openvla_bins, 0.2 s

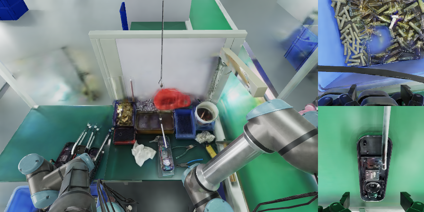R 625 207 970, -51 55 67, 2 78 -63, 88. L -480 406 864, 0 62 78, -99 -9 8, 77. Camera 980, 0 -63 -78

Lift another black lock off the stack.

128 126 125 128 128 128 255 130 116 137 128 128 128 225
